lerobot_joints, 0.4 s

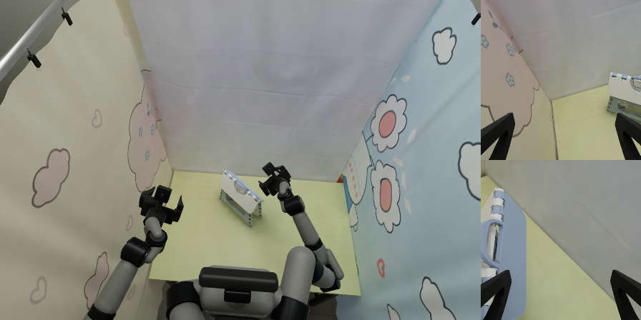R joints -3 35 -10 -144 2 65 -30, 508 -98 350, 69 45 -57, 66 -70 26, 89. L joints -151 119 -122 -140 81 41 11, 280 262 561, 93 -4 -37, -15 -95 -26, 89. Camera -124 6 1408, 56 2 -83, 7 -100 3
{"right_j1.pos": -3.1, "right_j2.pos": 34.5, "right_j3.pos": -9.9, "right_j4.pos": -144.4, "right_j5.pos": 2.1, "right_j6.pos": 64.5, "right_j7.pos": -30.0, "right_grip.pos": 99, "left_j1.pos": -150.7, "left_j2.pos": 119.1, "left_j3.pos": -121.9, "left_j4.pos": -140.4, "left_j5.pos": 81.0, "left_j6.pos": 40.9, "left_j7.pos": 11.0, "left_grip.pos": 99}

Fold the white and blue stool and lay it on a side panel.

{"right_j1.pos": -9.3, "right_j2.pos": 30.3, "right_j3.pos": -25.4, "right_j4.pos": -144.8, "right_j5.pos": -0.7, "right_j6.pos": 76.4, "right_j7.pos": -22.5, "right_grip.pos": 99, "left_j1.pos": -150.7, "left_j2.pos": 119.1, "left_j3.pos": -121.9, "left_j4.pos": -140.4, "left_j5.pos": 81.0, "left_j6.pos": 40.9, "left_j7.pos": 11.0, "left_grip.pos": 99}
